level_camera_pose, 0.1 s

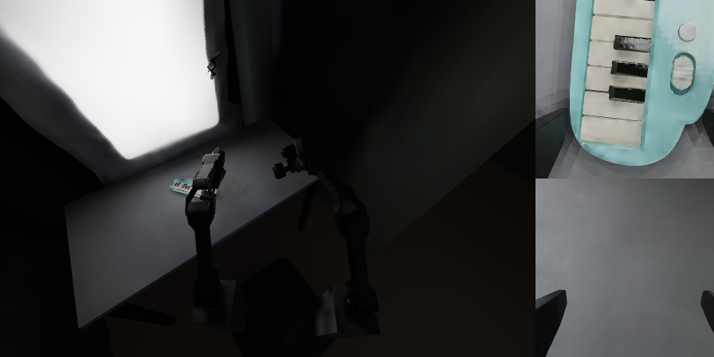R 65 732 648, -46 71 54, 82 12 56, 86. L -284 841 584, -34 94 5, 18 2 98, 86. Camera 863, -1 78 62, 100 1 0
R516683412454571554582512556086 L429710396466594505518502598086

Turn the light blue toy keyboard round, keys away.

R517683412454571554582511555086 L428711397466594505519502598086
